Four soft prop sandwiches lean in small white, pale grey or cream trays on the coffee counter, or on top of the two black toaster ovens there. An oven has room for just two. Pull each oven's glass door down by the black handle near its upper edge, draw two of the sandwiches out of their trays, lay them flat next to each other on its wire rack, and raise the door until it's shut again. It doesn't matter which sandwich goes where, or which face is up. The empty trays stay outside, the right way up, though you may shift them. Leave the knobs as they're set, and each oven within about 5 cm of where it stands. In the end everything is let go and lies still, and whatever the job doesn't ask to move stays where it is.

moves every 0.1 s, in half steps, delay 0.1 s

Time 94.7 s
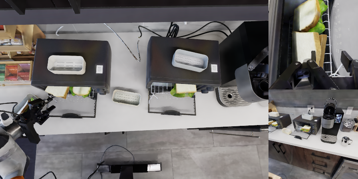C578 R403709279555553565497578438051e443605174

R501504503
R503508503509492511460
R505514504514484521460
R511516499520476529460
R523514488520472531463
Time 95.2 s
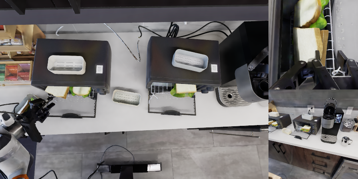C578 R402711282549552570495582443032e443605174

R528508484519472533474
R529504482516474534484
R528500490509482526494
R525498499503488518500
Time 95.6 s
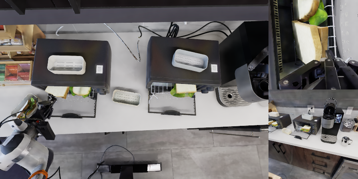C578 R403714285530549582490587452001e445601172

R516494509499494510500
R510492516498496506500
R506494508
R503496511
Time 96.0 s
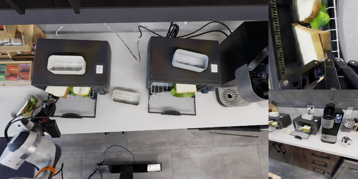C578 R406714287525549584487587453001e446600173

R502498515
R502498521
R501500517
R500502519
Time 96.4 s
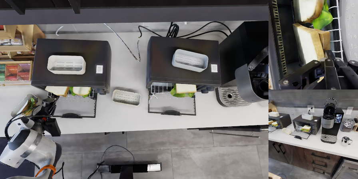C578 R406714289525549584486587453001e447600173

R500504521
R499506523
R499506523
R498506518496496499500
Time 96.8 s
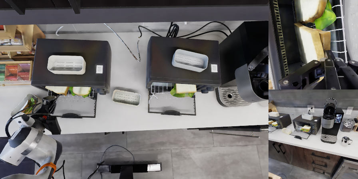C578 R406713291525549584485587454001e447601174

R498506512495496496500
R498506508495496496500
R498504506495496496500
R499504504495496496500
